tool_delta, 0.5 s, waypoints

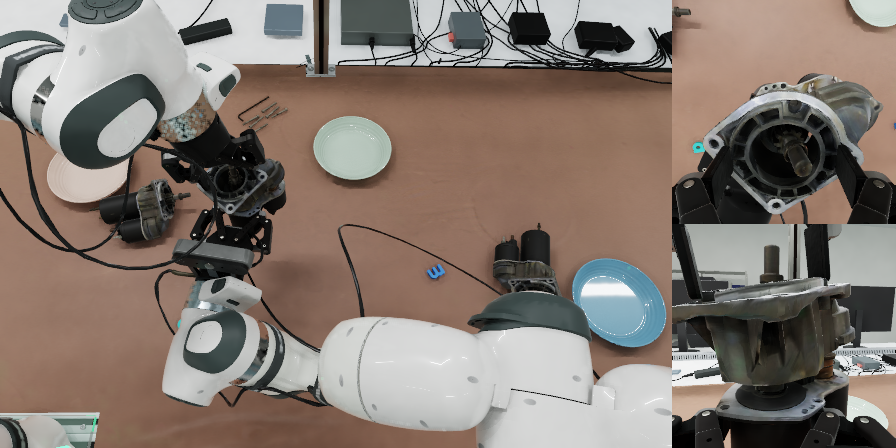R -150 724 423, 16 1 99, 99 0 -16, 63. L -157 632 407, 15 99 8, 97 -16 17, 79. Camera 951, 3 89 46, 100 -3 0

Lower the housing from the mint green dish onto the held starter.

R500500500500500500460 L504500508509500500488
